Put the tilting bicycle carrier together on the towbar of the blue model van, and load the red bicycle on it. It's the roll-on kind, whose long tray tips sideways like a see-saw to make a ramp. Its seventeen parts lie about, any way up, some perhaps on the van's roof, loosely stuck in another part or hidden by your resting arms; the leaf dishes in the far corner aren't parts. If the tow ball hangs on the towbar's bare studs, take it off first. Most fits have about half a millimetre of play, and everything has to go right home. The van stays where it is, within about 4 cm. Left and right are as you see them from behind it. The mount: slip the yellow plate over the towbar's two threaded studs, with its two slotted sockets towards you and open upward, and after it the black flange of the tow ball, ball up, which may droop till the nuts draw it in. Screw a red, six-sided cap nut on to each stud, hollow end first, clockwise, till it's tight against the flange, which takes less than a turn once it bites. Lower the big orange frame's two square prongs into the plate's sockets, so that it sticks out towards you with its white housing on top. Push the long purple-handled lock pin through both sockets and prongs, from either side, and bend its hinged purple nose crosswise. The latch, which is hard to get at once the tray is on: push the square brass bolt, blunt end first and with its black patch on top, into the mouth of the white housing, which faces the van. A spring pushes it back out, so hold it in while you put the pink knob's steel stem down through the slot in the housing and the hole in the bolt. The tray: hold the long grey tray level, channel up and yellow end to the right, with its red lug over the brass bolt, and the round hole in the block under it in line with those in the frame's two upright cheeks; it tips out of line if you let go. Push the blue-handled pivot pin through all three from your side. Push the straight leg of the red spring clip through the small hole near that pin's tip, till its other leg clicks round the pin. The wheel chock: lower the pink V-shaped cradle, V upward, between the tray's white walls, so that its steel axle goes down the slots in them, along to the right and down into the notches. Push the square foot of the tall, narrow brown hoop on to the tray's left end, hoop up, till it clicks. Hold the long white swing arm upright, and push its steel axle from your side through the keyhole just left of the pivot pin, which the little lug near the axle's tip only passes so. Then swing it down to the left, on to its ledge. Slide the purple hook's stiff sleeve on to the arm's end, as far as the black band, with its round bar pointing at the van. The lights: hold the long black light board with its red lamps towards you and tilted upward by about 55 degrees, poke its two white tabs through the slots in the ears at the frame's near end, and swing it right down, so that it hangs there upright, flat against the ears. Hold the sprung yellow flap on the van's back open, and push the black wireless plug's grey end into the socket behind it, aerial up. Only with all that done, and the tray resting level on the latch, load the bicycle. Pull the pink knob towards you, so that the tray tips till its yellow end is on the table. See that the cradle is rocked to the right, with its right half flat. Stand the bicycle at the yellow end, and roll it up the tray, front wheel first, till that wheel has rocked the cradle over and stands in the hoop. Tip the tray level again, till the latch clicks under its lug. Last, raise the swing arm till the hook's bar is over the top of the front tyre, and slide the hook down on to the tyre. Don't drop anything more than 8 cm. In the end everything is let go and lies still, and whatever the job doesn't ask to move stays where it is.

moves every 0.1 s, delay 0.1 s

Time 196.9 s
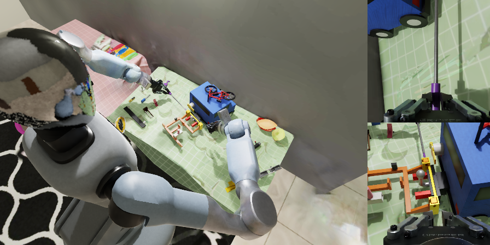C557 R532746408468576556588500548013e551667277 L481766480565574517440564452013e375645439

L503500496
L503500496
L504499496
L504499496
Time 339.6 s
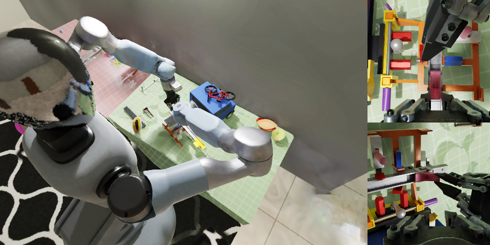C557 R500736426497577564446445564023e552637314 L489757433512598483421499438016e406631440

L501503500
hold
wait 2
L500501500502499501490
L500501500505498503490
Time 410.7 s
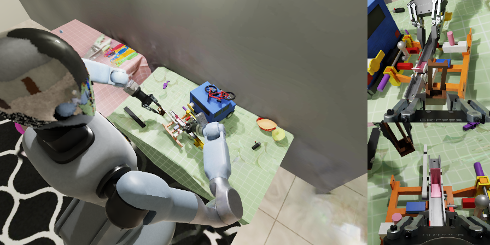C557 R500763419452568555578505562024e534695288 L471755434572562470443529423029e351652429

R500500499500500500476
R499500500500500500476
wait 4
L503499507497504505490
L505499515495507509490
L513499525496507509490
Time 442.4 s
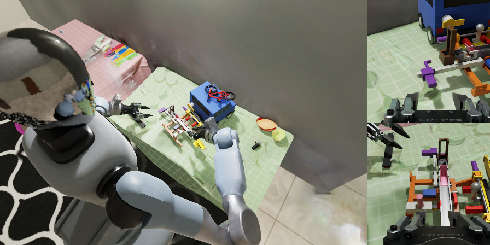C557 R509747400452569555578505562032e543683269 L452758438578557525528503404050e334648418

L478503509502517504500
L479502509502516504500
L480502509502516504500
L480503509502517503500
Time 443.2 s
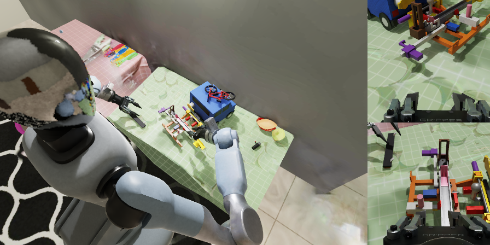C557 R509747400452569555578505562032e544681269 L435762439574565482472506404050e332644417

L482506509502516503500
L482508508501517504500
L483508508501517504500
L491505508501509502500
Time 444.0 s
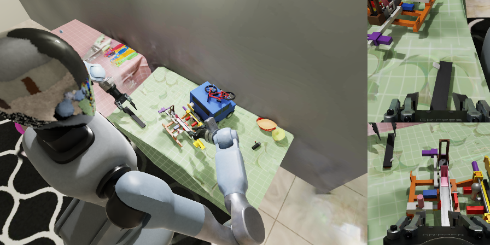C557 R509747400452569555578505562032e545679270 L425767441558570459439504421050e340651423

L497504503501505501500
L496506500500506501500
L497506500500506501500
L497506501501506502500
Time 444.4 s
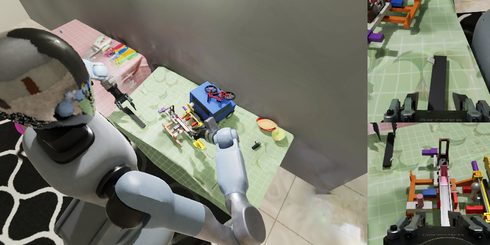C557 R509747400452569554578505562032e545679270 L425768441554571455433503426050e343653424

L496506501501506502500
L497505500500505501500e504510501
Re503494500 L497504500e501507499
Re503494500 L499502500
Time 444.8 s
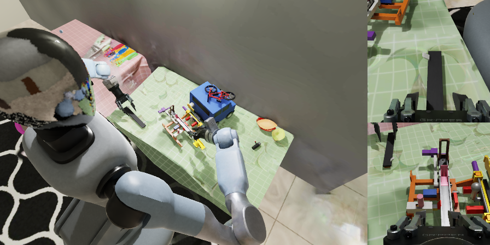C557 R509747400452568555578506562032e546678270 L424770442550572452429503430050e345655425

L498501499
hold
hold
hold
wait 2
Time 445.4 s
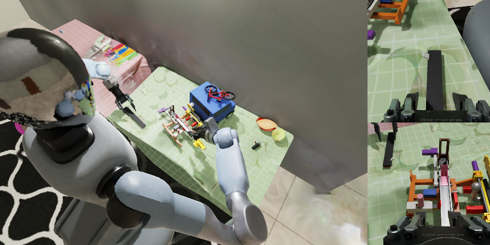C557 R509747400452569554578505562032e546677270 L424770442550572452429503430050e345656425

hold
L507503492500501501500
L513505487500501502500
L516505484
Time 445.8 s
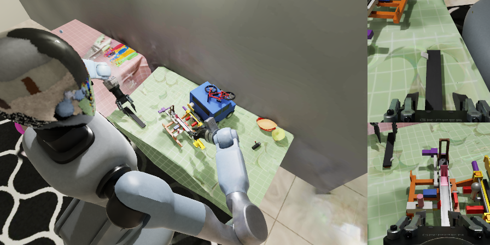C557 R509747400452569555578505562032e546677270 L425772439548573452428501431050e345656425

L511502490499500501500
L507504493
L506506494
L507507494
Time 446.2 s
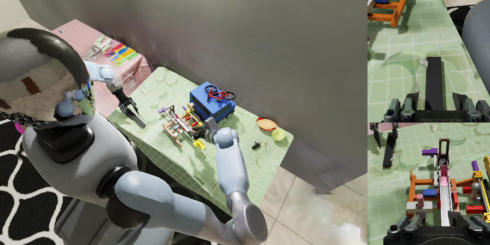C557 R509747400452569555578505562032e546677270 L429773436548573451428501431050e346657425

L503505496
L503504497
L503505497
L503506496
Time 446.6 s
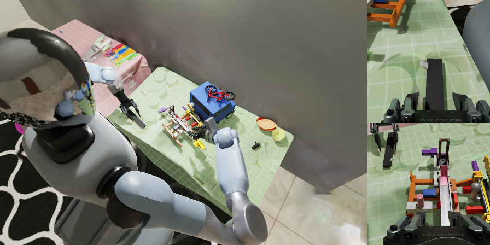C557 R509747400452569555578505562032e546677270 L430775435548573451428500431050e347658426

L503505496
L503505497
L503504497
L502503498
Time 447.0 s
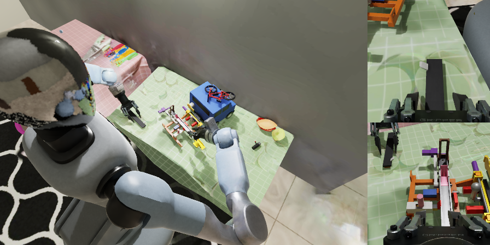C557 R509747400452569555578505562032e546677270 L431776433548573451428500431050e348659426

hold
hold
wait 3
L500500500500500500460
L500500501500500500460
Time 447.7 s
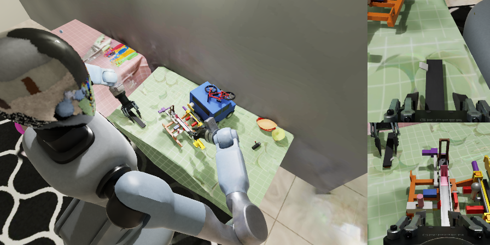C557 R509747400452569555578505562032e546677270 L432777433547573451428500431040e348659426

L500500501500500500461
L500500500500500500475
L500500500500500500475
L500500500500500500475
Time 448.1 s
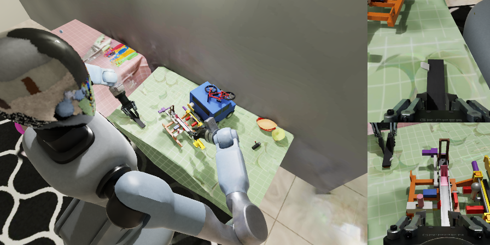C557 R509747400452569555578505562032e546677270 L432777433547573451428500431026e348659426

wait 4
L500500500500500500519
L500500500500500500519
L500500500500500500516
L500500500500500500505
hold
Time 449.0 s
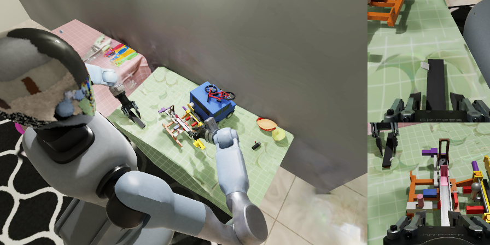C557 R509747400452569555578505562032e546677270 L432777433547573451428500431043e347659426

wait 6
L494491506500500500507
L488482512500500500508
L487481516501500500505
L490486515
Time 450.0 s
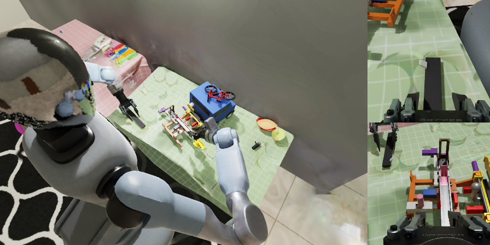C557 R509747400452569555578505562032e546677270 L427772437547573451428500431050e346657425

L494492510500500500500
L495497509
L496498506500500501500
L497498506
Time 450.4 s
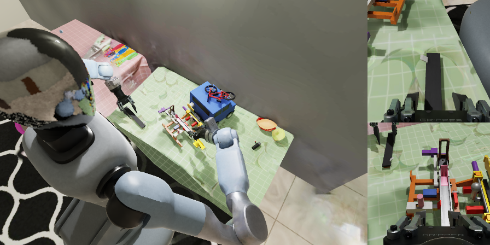C557 R509747400452569555578505562032e546677270 L424771439546574450428498431050e346656425

L498498506
L498498505
L499498503
L501498502
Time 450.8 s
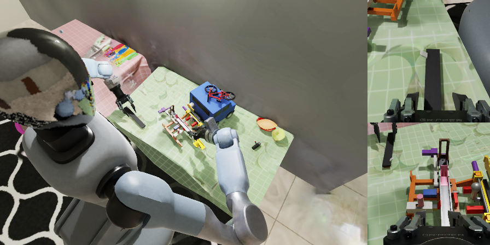C557 R509747400452569555578505562032e546677270 L423771441545574451428498431050e346656425

L501498501
L501498501
L502498501
L502498501
L501498501
hold
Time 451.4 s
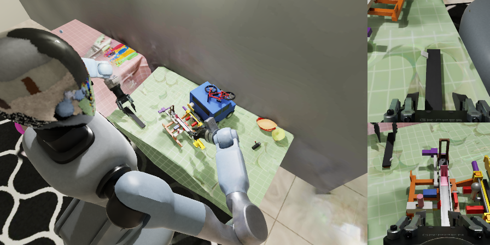C557 R509747400452569555578505562032e546677270 L424770441545574451428498431050e346656425

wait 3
L507503492
L513505486500501501500
L514506483
L509504489
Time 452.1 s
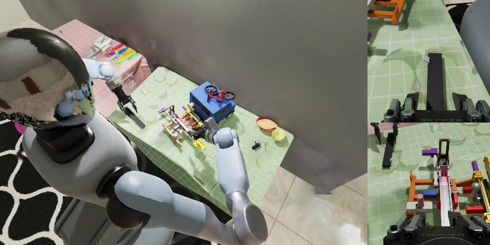C557 R509747400452569555578505562032e546677270 L428771438545574450427498431050e346656426

L505506492
L504509493
L504510491
L502506494
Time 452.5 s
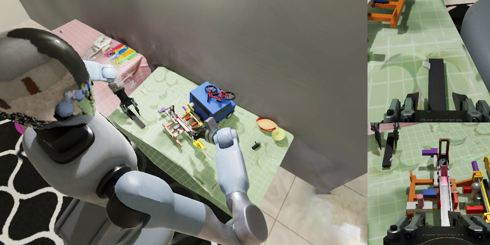C557 R509747400452569555578505562032e546677270 L430774435545574450427499432050e347658426

L501506495
L501506495
L501507494
L501507495
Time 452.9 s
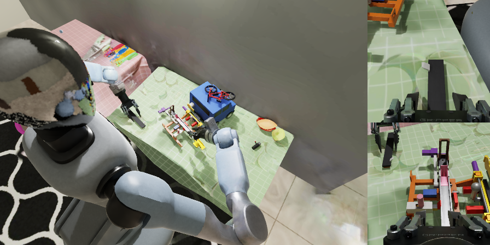C557 R509747400452569555578505562032e546677270 L431775434545574450427499432050e348658426

L502507495
L501506496
L499504498
L498503499
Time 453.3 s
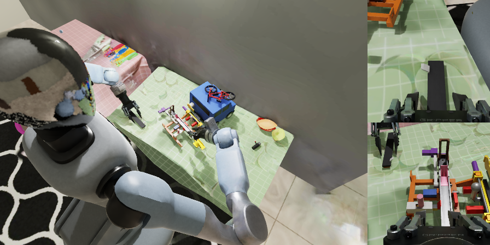C557 R509747400452569555578505562032e546677270 L432776433545574450427498432050e349659426

L498503499
L499502499
L499502499
L499502499
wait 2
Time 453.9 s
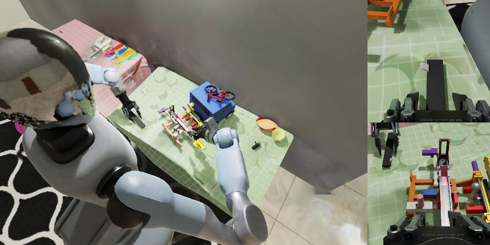C557 R509747400452569555578505562032e546677270 L432777433545574450427498432050e349659426

hold
hold
L500500500500500500460
L500500500500500500460
L500500500500500500461
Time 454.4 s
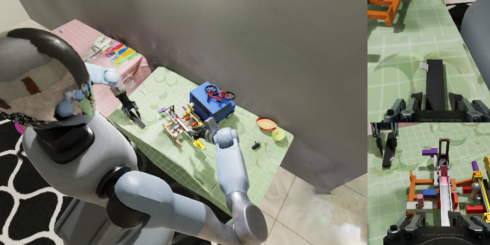C557 R509747400452569555578505562032e546677270 L432777433545574450427498432026e349659426

L500500500500500500475
L500500500500500500475
L500500500500500500475
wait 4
L500500500500500500519
L500500500500500500519
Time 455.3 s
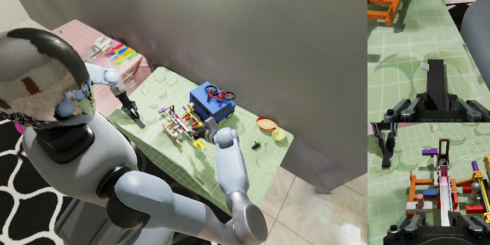C557 R509747400452569555578505562032e546677270 L432777433545574450427498432027e349659426

L500500500500500500516
L500500500500500500505
hold
hold
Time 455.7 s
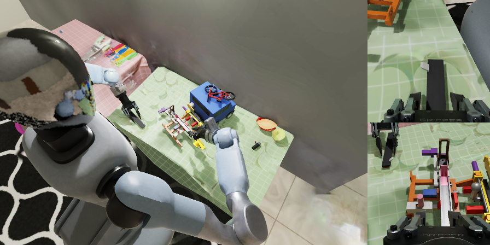C557 R509747400452569555578505562032e546677270 L432777433545574450427498432043e348659426

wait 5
L494491506500500500508
L489481512500500500508
L488481516500499498505
L492488513499500497500
L491494510499500498500
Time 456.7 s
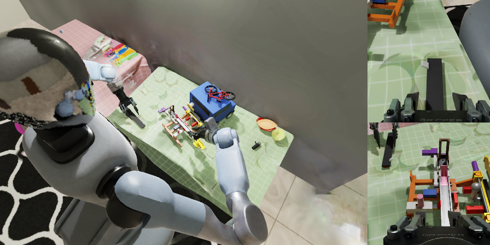C557 R509747400452569555578505562032e546677270 L427771437546573449427498432050e347657426

L495496508
L495498506499500498500
L495499505
L495501506
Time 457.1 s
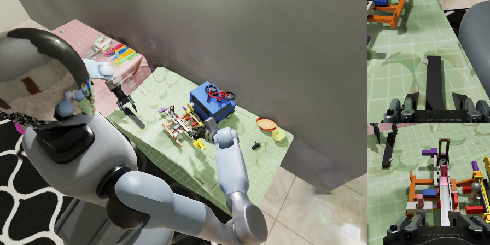C557 R509747400452569555578505562032e546677270 L425771440547572449427499432050e347657426

L497500504499500498500
L496500504
L494501505
L496500505500500499500
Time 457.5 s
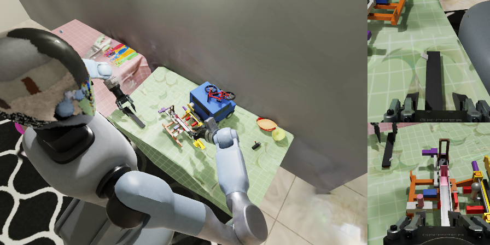C557 R509747400452569555578505562032e546677270 L423771441548570448427500432050e347658426

L499499502e499506497
Le498506497
hold
hold
